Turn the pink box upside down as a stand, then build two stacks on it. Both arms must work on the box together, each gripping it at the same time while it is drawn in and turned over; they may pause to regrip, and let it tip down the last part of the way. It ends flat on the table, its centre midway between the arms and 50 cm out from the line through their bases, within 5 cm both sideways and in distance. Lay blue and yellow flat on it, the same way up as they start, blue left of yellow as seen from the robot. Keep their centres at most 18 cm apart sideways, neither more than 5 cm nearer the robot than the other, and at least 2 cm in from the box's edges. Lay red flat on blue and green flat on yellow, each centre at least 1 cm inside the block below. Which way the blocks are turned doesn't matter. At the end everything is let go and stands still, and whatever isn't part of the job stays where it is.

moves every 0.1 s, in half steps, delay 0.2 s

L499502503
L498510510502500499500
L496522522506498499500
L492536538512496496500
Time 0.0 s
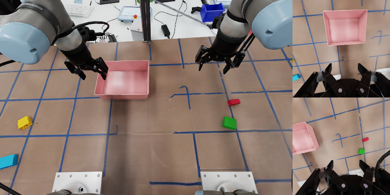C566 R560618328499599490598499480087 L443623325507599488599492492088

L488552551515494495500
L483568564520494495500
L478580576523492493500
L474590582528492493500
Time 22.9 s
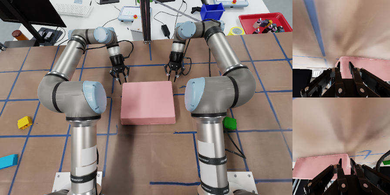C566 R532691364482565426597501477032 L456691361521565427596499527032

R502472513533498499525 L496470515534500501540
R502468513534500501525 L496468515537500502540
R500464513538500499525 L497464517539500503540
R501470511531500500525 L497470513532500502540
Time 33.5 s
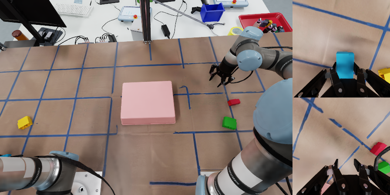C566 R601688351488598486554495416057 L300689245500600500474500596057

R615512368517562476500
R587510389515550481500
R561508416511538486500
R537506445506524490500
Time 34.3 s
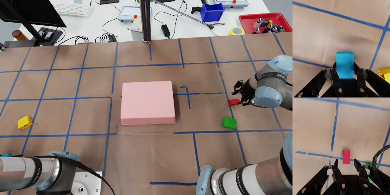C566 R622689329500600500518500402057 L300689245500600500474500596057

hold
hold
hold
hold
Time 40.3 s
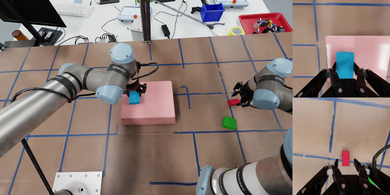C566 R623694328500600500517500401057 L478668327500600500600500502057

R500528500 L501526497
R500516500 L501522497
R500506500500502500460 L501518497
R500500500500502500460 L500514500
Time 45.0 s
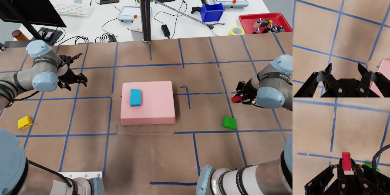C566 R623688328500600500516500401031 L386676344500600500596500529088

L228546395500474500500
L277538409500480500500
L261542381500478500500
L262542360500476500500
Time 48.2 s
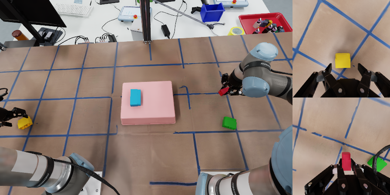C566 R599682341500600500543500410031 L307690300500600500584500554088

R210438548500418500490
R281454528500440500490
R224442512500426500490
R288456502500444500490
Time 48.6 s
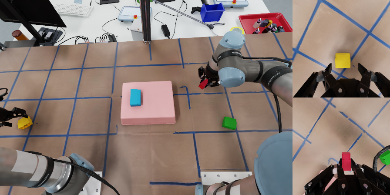C566 R568675349500600500569500428031 L307690300500600500584500554088

R228442480500430500490
R292456478500446500490
R239444453500432500490
R299458458499448498490
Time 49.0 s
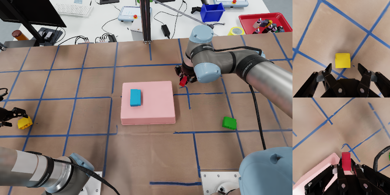C566 R539669349500600500586500449031 L307690300500600500584500554088

R258448429499436498490
R239442405499432498490
R289454419500444500490
R290452404500444500490
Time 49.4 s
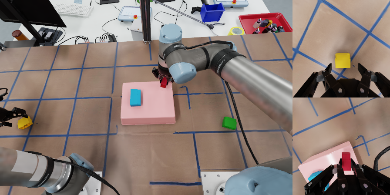C566 R511663343500600500596500471031 L307690300500600500584500554088

R315458405500450500490
R351466418500460500490
R395476439500472500490
R438486462500482500490
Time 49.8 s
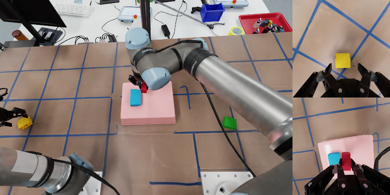C566 R486657331500600500600500494031 L307690300500600500584500554088

R468494480500490500490
R484498490
R494500496
hold
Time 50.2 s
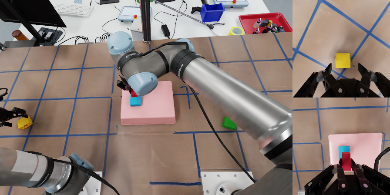C566 R479655327500600500600500501031 L307690300500600500584500554088

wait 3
R500512500 L497512499
R500524500 L496522497500498500500
R500536500 L495534498
R499544498 L496544496
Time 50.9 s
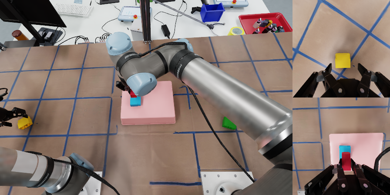C566 R478655327500600500600500502031 L306690300500600500584500554088

R499548498 L496548496499496498500
R499550498 L496550496
R499542498 L496542496
R499536498 L498532496
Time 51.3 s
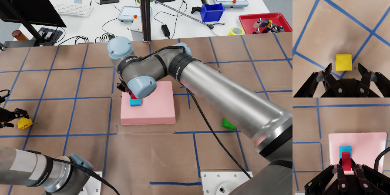C566 R478661327500600500600500502031 L306695299500600500584500555088

R499528498 L498522496
R499522498 L501512497500498500460
R499516498 L501504497500498500460
R502512499500502500540 L501500497500498500460
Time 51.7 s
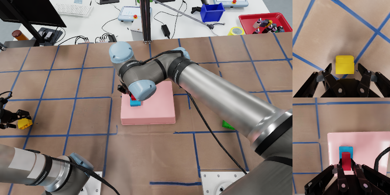C566 R478665327500600500600500502031 L305698299500600500583500555088

R502510499500502500540
R502506499500502500540 L500498500500500500460
R502506499500500500540 L500496500500500500460
R502492499500500500540 L502490499500500500460
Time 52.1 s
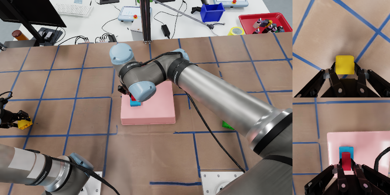C566 R478666327500600500600500502033 L305698299500600500583500556063

R502478499500500500540 L500482500500500500460
R502466499500500500526 L500474500
R500454500500500500517 L500470500
R501448502500500500515 L500466500
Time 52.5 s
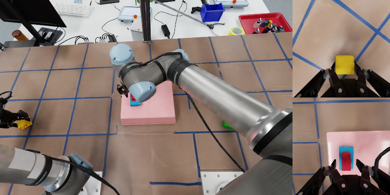C566 R478665326500600500600500502072 L306697299500600500583500556063

R500446500500500500506 L500466500
R500444500 L500466500
R500450500 L498470501
R500462500 L498478501
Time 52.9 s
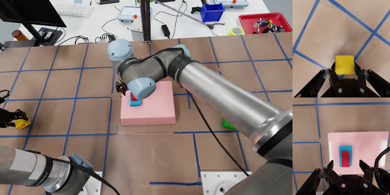C566 R478660326500600499600500502087 L306693299500600500583500556063

R498474501 L498484501
R498482501 L498492501
R498488501 L500496500
R500492500
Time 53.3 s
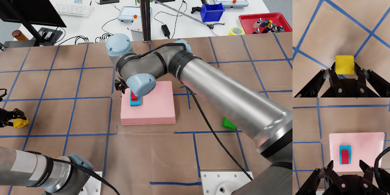C566 R478656326500600499600500502087 L306690299500600500583500556063

R500492500
R500494500
R500496500
hold
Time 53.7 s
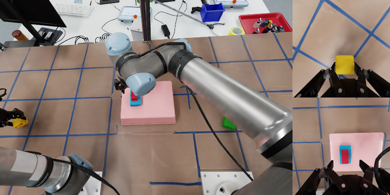C566 R478655326500600499600500502087 L305690299500600500583500556063

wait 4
R512504505
R546510520500502500500
R600518539500506500500
R668530558500510500500
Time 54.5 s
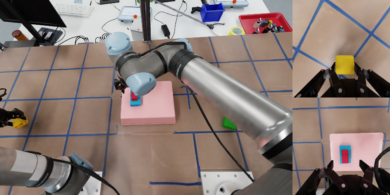C566 R478655327500600500600500502087 L305690299500600500583500556063

R734542568500514500500
R700536554500512500500
R743546547500514500500
R784556529500516500500
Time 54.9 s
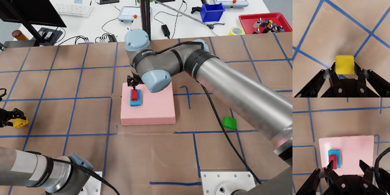C566 R499659334500600500600500497087 L306690299500600500583500556063

R735548518500514500500
R776558497500516500500
R703544489500512500500
R745554466500514500500
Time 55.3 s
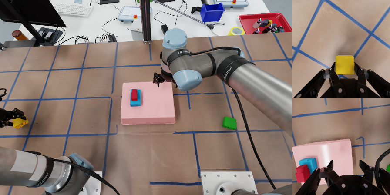C566 R528664338500600500600500491087 L306690299500600500583500556063

R774566435500518500500
R725556440500516500500
R743566409498518501500
R742572380498518501500
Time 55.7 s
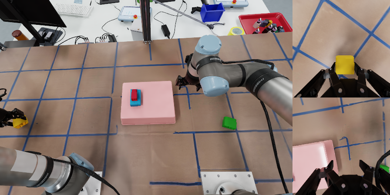C566 R559671334500600500599500485087 L306690299500600500583500556063

R688558398498514501500
R686564375500516500500
R669566361500516500500
R659568348500518500500
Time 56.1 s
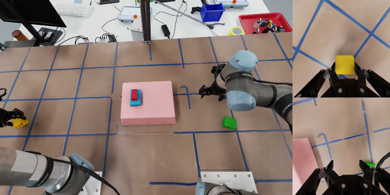C566 R585678322500600500598500478087 L306690299500600500583500556063

R637566350500516500500
R607556365500514500500
R574544398500510500500
R544528433500508500500
